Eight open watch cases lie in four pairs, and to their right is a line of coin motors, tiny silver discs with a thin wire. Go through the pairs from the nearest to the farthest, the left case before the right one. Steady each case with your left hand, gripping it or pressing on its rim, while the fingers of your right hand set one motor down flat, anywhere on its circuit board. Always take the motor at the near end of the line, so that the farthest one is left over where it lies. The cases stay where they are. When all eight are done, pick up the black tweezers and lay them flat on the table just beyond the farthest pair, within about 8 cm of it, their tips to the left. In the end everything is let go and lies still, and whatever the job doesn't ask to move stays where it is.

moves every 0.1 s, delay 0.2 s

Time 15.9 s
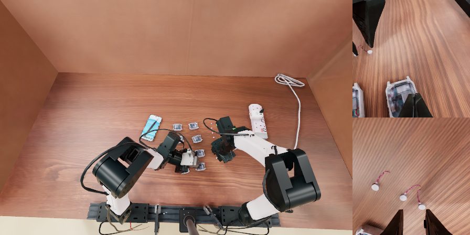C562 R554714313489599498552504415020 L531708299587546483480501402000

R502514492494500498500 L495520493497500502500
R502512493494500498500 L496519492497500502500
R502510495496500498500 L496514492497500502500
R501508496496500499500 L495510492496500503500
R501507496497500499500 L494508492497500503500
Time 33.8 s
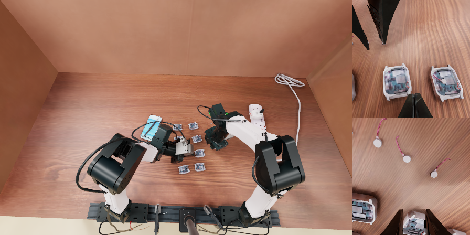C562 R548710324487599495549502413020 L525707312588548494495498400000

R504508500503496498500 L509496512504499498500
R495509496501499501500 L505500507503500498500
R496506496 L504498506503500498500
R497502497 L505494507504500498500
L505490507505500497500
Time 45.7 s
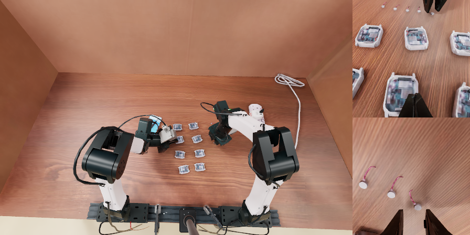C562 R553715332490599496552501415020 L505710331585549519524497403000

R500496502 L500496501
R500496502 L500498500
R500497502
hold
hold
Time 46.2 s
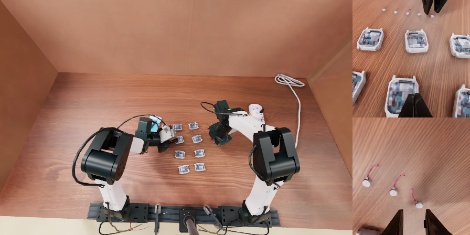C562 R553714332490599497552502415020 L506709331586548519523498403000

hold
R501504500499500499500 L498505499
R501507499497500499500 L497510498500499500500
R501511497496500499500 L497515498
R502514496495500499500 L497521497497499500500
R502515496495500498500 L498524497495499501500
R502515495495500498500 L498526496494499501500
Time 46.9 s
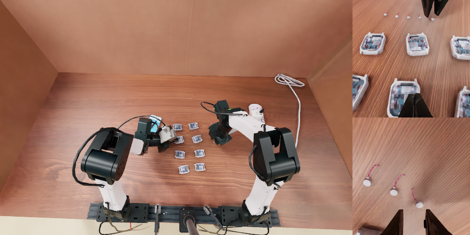C562 R553714332490599497552502415020 L506709332586545521523502403000

R502513496496500499500 L498520497495499501500
R501511497496500499500 L498517496495499501500
R501511497496500499500 L498513497496499501500
R502511497496500499500 L498513497496499501500
R502511497496500499500 L498513496496499501500
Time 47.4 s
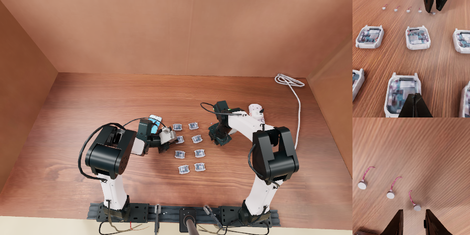C562 R553715332490599495552501415020 L506712332586546521523501403000

R501508498 L498513496495499501500
R501503500 L498511497496499501500
R500502501 L498508499497499501500
R500502500 L499508499
R500502500 L499507499498499502500
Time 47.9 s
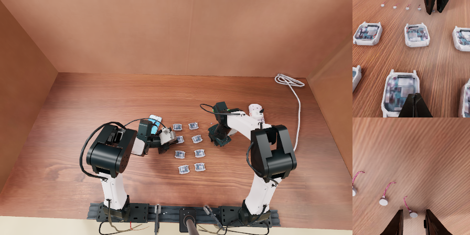C562 R554717331491599492552498415020 L506713331587546520523500403000

R500502500 L498507499498499502500
R500502500 L498507499498499502500
R500501500500499500486 L499507499498499502500
R500499500500499500486 L499507499498499502500
R501498498499500499494 L499507499498499502500
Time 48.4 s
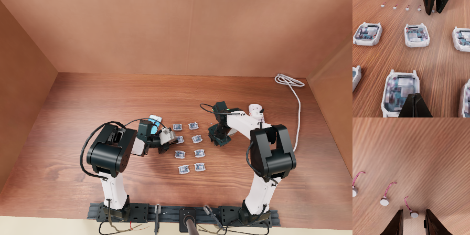C562 R553717331490599492552498415016 L506713331587545520523499403000

R501497497 L498507499498499502500
R500490504502500500500 L498507499498499502500
R499483509505500501500 L498507499498499502500
R490476510505500501507 L499507499498499502500
R481470509504499502500 L499507499498499502500
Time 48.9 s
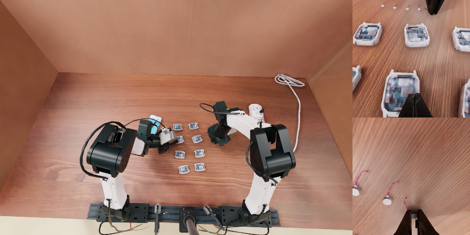C562 R553717331490599492552499415006 L506713331587545520523499403000

R462471507504500503500 L499507499498499502500
R447474506503500503500 L498507499498499502500
R431477505502502504500 L498507499498499502500
R422481504501503506500 L498507499498499502500
R425485502500504506500 L499507499498499502500
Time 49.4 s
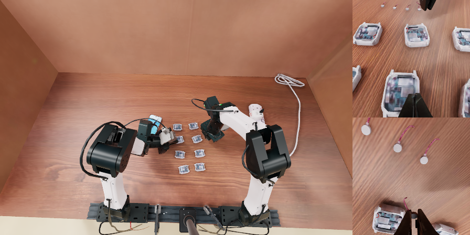C562 R541710334489599494555501417006 L506713331587545520523499403000

R430487501499505505500 L499507499498499502500
R446490502499505504500 L499507499498499502500
R457494502500505504500 L498507499498499502500
R476498501500505503500 L498507499498499502500
R488501501500504502500 L498507499498499502500
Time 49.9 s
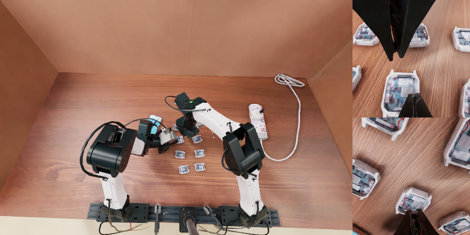C562 R512707337484599494556504417006 L506713331587545520523499403000

R497507497499503500500 L499507499498499502500
R501511495499502500500 L499507499498499502500
R502508493 L499507499498499502500
R503506491497501499500 L498507499498499502500
R502503493 L498507499498499502500
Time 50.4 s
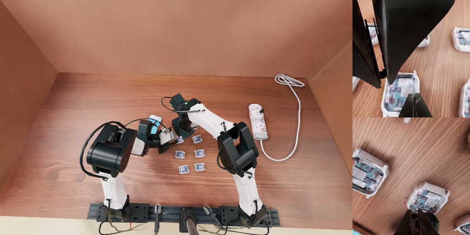C562 R509711337483598494553504415006 L506713331587545520523499403000

R501502494 L498507499498499502500
R502501494 L499507499498499502500
R502500494 L499507499498499502500
R502500495 L499507499498499502500
R500498497 L498507499498499502500
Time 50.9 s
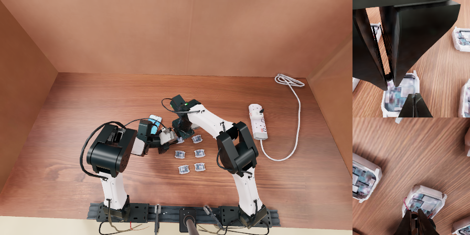C562 R509712336483598493553503415006 L506713331587545520523499403000

R500497498 L498507499498499502500
R500497498 L498507499498499502500
R499496499 L499507499498499502500
R498495501 L499507499498499502500
R498495501 L498507499498499502500
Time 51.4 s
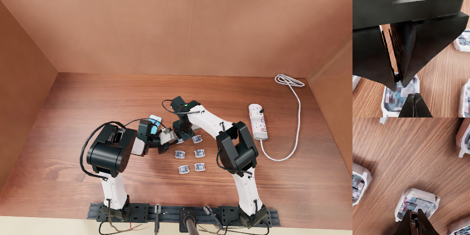C562 R510713335484598491552501415006 L506713331587545520523499403000

R499495501 L498507499498499502500
R499495502 L499507499498499502500
R499495502 L499507499498499502500
R499495502 L499507499498499502500
R499495502 L498507499498499502500
R499496502 L498507499498499502500
R499498501 L498507499498499502500
L499507499498499502500
L499507499498499502500
L499507499498499502500
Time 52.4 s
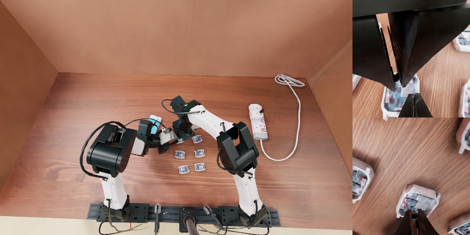C562 R509712335483598492552502415006 L506713331587545520523499403000

R500504500500500499500 L498507499498499502500
R499508499498500498500 L498507499498499502500
R500511498498500497500 L498507499498499502500
R501515499497500497500 L499507499498499502500
R502517499497500497500 L499507499498499502500
R502518499497500497500 L498507499498499502500
R502518499497500497500 L498507499498499502500
R502518499497500497500 L499507499
R502517500497500497500 L499507499
R502517500497500497500 L498507499498499502500
R502514499498500498500 L498507499498499502500
R501506500 L499507499498499502500
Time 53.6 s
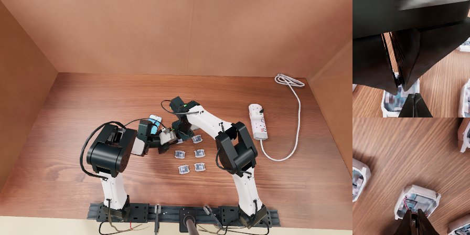C562 R509714335484598490553500415006 L506713331587545520523499403000

L499507499498499502500
L498507499498499502500
R500496502501500501514 L498507499498499502500
R499491503502500501506 L499507499498499502500
R496483506504500503500 L499507499498499502500
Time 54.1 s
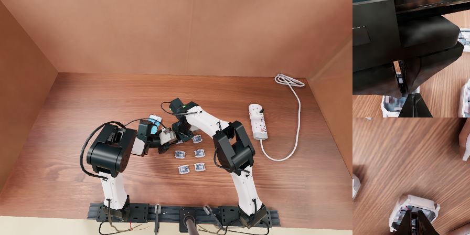C562 R509716334486598488553498415008 L506713331587545520523499403000

R495476507506500504500 L498507499498499502500
R497466511508501506500 L498507499498499502500
R499457516510502507500 L498507499498499502500
R509458515509502506500 L499496503502499501500
R518466512507501504500 L500484507505499501500
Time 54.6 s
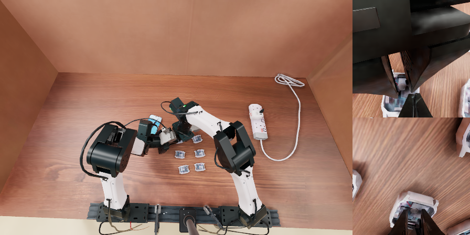C562 R509712335484598491553501415012 L506713331587545520523499403000

R540477511505501501509 L501474510509499500500
R556486508503500498509 L501464513512499499500
R572493506503498496505 L514459515511502499500
R579496506504497495500 L527458516509505499500
R576498506504496495500 L549468515504509499500
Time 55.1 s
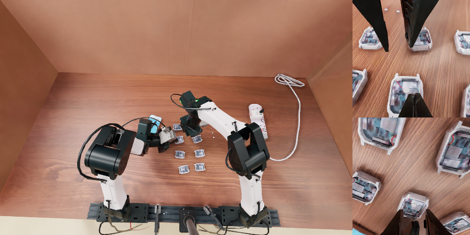C562 R520706338482598495549505413020 L506710332586545522524502403000

R571499507505495495500 L563473515502512499500
R563501506505493493500 L558481512501511499500
R559501506505492492500 L545490511500508500500
R539506503504492493500 L525494511501504499500
R521510499503494496500 L514493513504501498500
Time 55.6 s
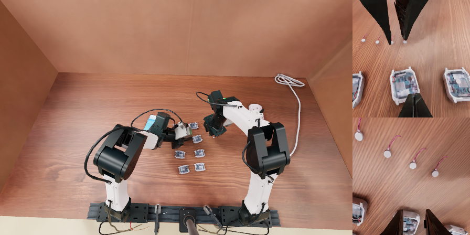C562 R548709340488599495549502413020 L525706332588547507509498400000

R503511494501496499500 L505499506503500499500
R493512491499499502500 L503503501502500499500
R494509492 L503500500
R495507491 L502498499
R499506491 L503495500
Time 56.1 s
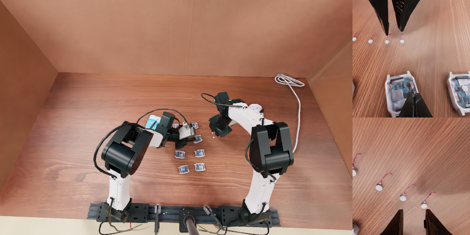C562 R554712342491600498552503415020 L528710333587548505508496400000

R500506492 L503494501
R500506492 L503494501
R500506492 L503494501
R500504494 L503494500
R499502497 L502495500
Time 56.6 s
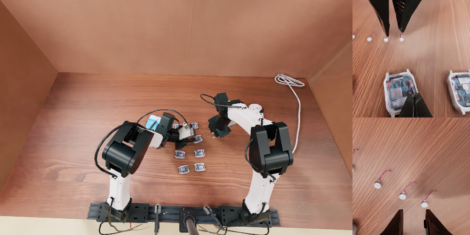C562 R553713341491600498553503415020 L528710332587548505508496400000

L501495500
L500496501
L500496501
L500496501
L500496501
L500496501
L501496501
L500496501
L500496501
L500496501
L500497501
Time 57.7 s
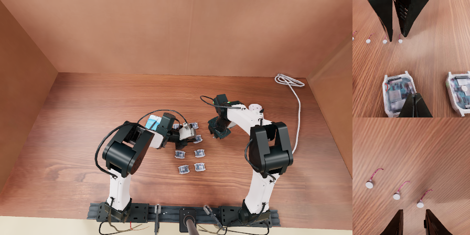C562 R553714340490599496552502415020 L528710332588548505508497400000

hold
hold
hold
R501503498499500500500 L501504498
R502507497498500499500 L503508497
R502510496497500499500 L502513496
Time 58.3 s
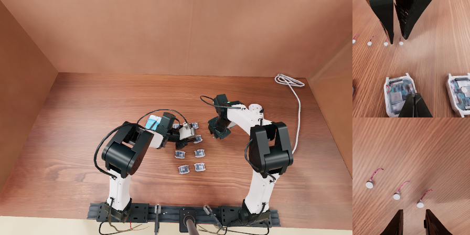C562 R553714339490599496552502415020 L528709333588547506508498400000

R502513496496500499500 L501518496
R502513496496500499500 L501523495496501502500
R502511496496500499500 L501528495495501503500
R502507498 L501526495495500503500
R501505498 L501519497497500502500
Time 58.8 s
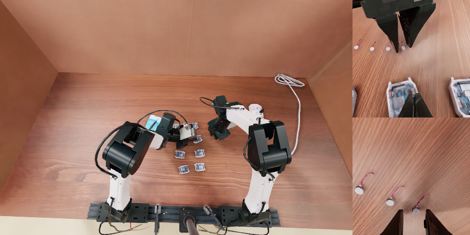C562 R553716338491599494552500415020 L529709333589546507507501400000

R501504499 L501515498497500502500
R501504499 L500516497497500502500
R501504499 L500516497497500502500
R501503499 L500516497497500502500
L500513498497500502500
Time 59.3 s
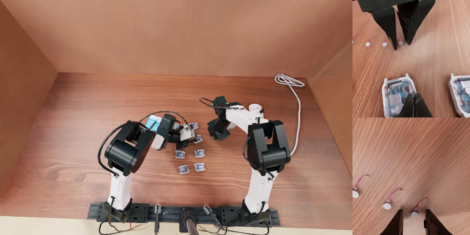C562 R553717338491599493552498415020 L529712332588546506507500400000

L500507500
L500507500
L500506500
R501500500499500500486 L500506500
R501498500499500500486 L500506500
R501498501500500500494 L500506500
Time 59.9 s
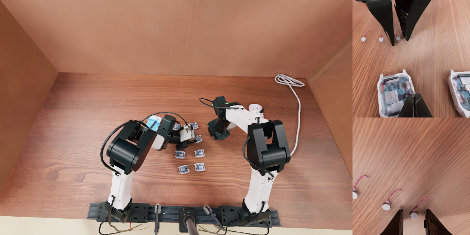C562 R553717338491599493552498415016 L529713332588547505507499400000

R501497501 L500506500
R500489507502500500500 L500506500
R498482512505500501500 L500506500
R493475512505500502507 L500506500
R489468513505500503500 L500506500
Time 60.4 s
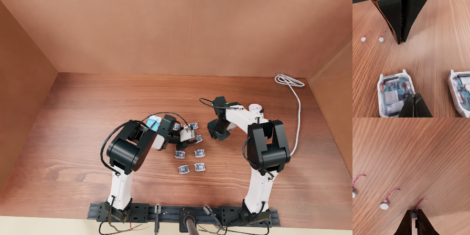C562 R553717337491599492552498415006 L529713332588547505507499400000

R475464510505500505500 L500506500
R462461509506500507500 L500506500
R452466506505500508500 L500506500
R449471505504501509500 L500506500
R456478505504502509500 L500506500
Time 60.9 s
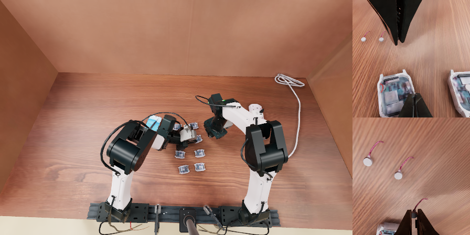C562 R544711337488599490554498416005 L529713332588547505507499400000

R465484505503503508500 L500506500
R481495502501503505500 L500506500
R491503501500503503500 L500506500
R496507502 L500506500
R498510500 L500506500
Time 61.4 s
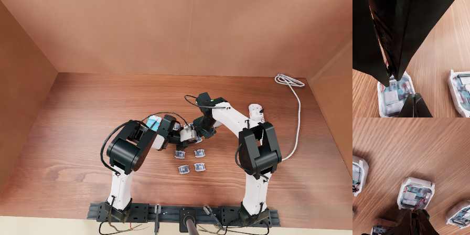C562 R533708336482598491554502416005 L529713332588547505507499400000

R500510498 L500506500
R500507497 L500506500
R500504498 L500506500
R500502499 L500506500
R499502499 L500506500
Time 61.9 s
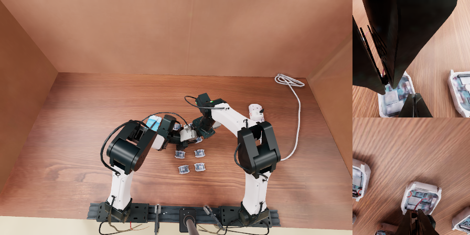C562 R532711337481598492553503415005 L529713332588547505507499400000

R500502499 L500506500
R500502499 L500506500
R500502499 L500506500
L500506500
L500506500
L500506500
L500506500
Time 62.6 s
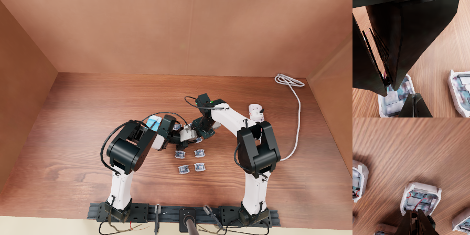C562 R532711337481598491552503415005 L529713332588547505507499400000

R501505499499500499500 L500506500
R503510498498500499500 L500506500
R503513497497500498500 L500506500
R503513496496500498500 L500506500
R503509497 L500506500
R502506499 L500506500
R502502500 L500506500
R502502500 L500506500
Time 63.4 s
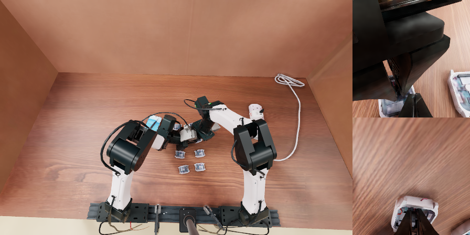C562 R533716335482598487552498415005 L529713332588547505507499400000

R502502500 L500506500
R502502500 L500506500
R502502500 L500506500
R502502500 L500506500
R501502499 L500506500
R501502499 L500506500
R500497500501499500514 L500506500
R500493502502499500506 L500506500
R498485506504499502500 L500506500
R497477510507499503500 L500506500
R499468513510500504500 L500506500
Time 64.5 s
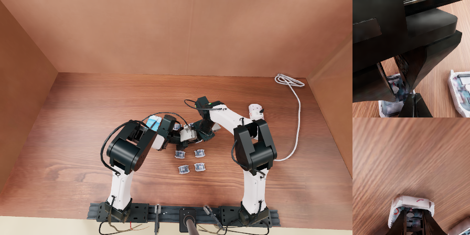C562 R533716335482597486552498415013 L529713332588547505507499400000

R501458516512501505500 L500506500
R501455519512501504500 L501494503502499500500
R503458520511501503500 L503482506505499498500
R510471520508500500509 L503472508507500497500
R516477521507500499509 L504463510509500496500
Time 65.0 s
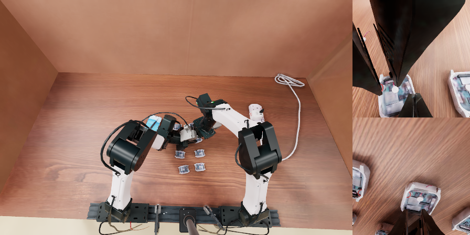C562 R533710337480598493551505414012 L529713332588547505507499400000

R522479523507499498505 L494461515508497496500
R526482523507498496500 L484462518506494497500
R528485524507497495500 L465470525503489499500
R528489524506497494500 L448476533500485500500
R527492522506497494500 L441477538501483500500
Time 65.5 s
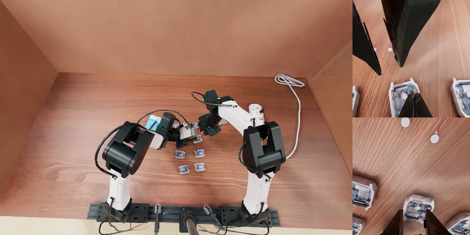C562 R540708341481598494550505414020 L528707335589545509509502400000

R526496520505497494500 L443475540503483499500
R530499515504496492500 L454477534506489498500
R534502512503495491500 L462480528507494498500
R525504510503496493500 L478483520508498498500
R515506508503496495500 L491488513508501498500
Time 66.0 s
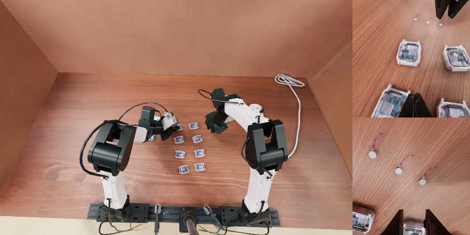C562 R550710344487599495551502414020 L506707348584548526532497405000

R500507504502498498500 L501499502503501499500
R492508498500499501500 L503510495498499500500
R493505498 L502508495
R495501499 L500506494497499500500
R496497500 L499501496
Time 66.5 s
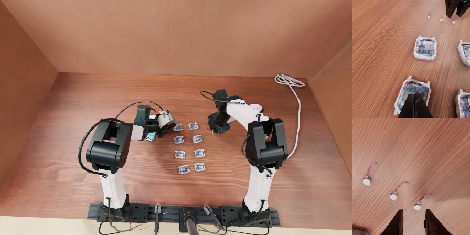C562 R553714346491599496553502415020 L503707351583547530534500406000

R497496501 L499500497
R497496501 L499500497
R497496501 L499500497
R498496501 L499499497
R499496502 L499498499
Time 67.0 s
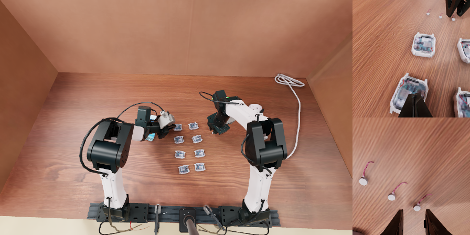C562 R553714345490599496553502415020 L503709350583548529534498406000

R499496502 L500497500
R499497502 L500497501
R500497502 L500497501
R500497502 L500497500
R500497502 L500497500
R500497502 L500497500
R500497502 L501497501
R499497502 L501497501
R500497502 L500497501
R499497502 L500497501
R499497502 L500497501
R500497502 L501497500
R500497502 L501497500
R499497502 L500497501
R499497502 L500497501
R500498502 L500497500
R500498501 L501498500
hold
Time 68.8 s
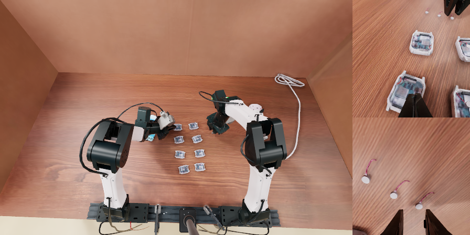C562 R552714346490599496553502415020 L503709349583548529535497406000

hold
hold
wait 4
R500504498498500500500 L498505499
R501507497497500499500 L496509498
R501511496496500499500 L497514497
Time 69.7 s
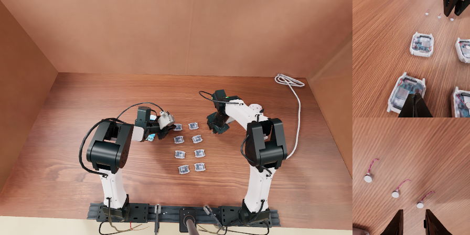C562 R552714346490599497553503415020 L503708350583548529535498406000

R501515494495500499500 L498519496
R502517493495500499500 L498523496
R502518493495500499500 L499528495495499501500
R502518492495500499500 L498525494495499501500
R502518491494500499500 L498521495495499501500
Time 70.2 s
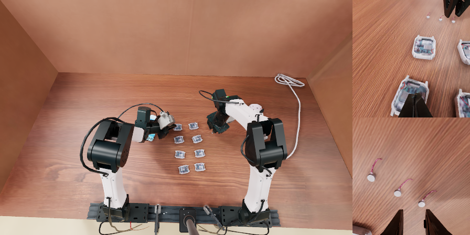C562 R552713346490599497553503415020 L503709350583545531534501406000

R502518491494500498500 L498518495495499501500
R502518491494500498500 L498518496495499501500
R502518492495500499500 L498518495495500501500
R502515493495500499500 L498518495495500501500
R502510494496500499500 L499514496496500501500
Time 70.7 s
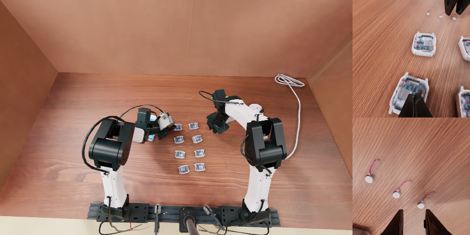C562 R552714346490599496553502415020 L503710350583545531534501406000

R501506496 L499507498
R501502498 L499505499
L499505499
L499505499
L499505499
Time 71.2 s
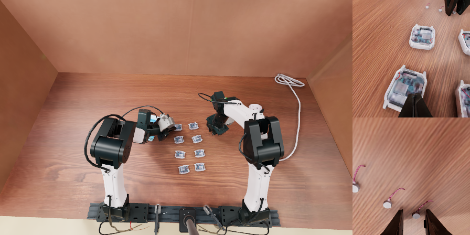C562 R552717345491599493553499415020 L503713349583546530534499406000

L499505499
L499504500
L499504500
L499504500
R500499499500500500486 L499504500
R500498499500500500486 L499504500
